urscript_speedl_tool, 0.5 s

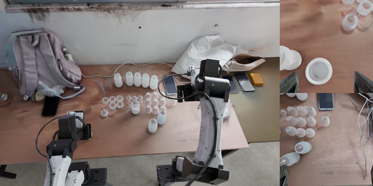R 216 608 393, 0 88 48, 100 -2 4, 98. L -293 784 312, -4 78 62, 100 1 6, 65. Camera 933, -1 83 55, 100 1 0

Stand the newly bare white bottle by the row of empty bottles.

speedl(in_tool([0.000, 0.000, 0.000, 0.00, 0.00, 0.00]), a=5) # right
rq_move(0) # right
speedl(in_tool([-0.014, -0.016, -0.021, 0.05, -0.01, -0.05]), a=5) # left
rq_move(83) # left
